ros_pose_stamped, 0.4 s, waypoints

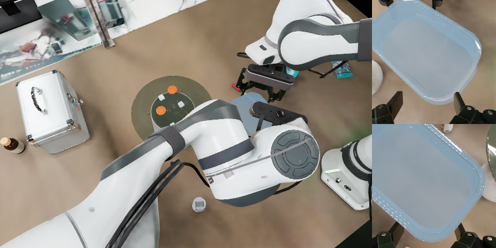R 328 -299 203, -19 26 -95, 78 63 1, 78. L 199 -197 236, 23 -29 -93, -78 -63 1, 77. Camera 115 84 880, 34 -21 -92, -50 -86 1
right_pose: {position: {x: 0.3282, y: -0.2988, z: 0.2026}, orientation: {x: -0.423, y: -0.891, z: -0.076, w: 0.146}}
right_gripper: {position: 0.0781}
left_pose: {position: {x: 0.1987, y: -0.1973, z: 0.2361}, orientation: {x: 0.888, y: -0.421, z: 0.167, w: 0.084}}
left_gripper: {position: 0.0773}

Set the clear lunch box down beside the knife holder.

right_pose: {position: {x: 0.3060, y: -0.2858, z: 0.1331}, orientation: {x: -0.412, y: -0.889, z: -0.084, w: 0.182}}
right_gripper: {position: 0.0780}
left_pose: {position: {x: 0.2226, y: -0.2090, z: 0.1485}, orientation: {x: 0.890, y: -0.412, z: 0.178, w: 0.080}}
left_gripper: {position: 0.0772}
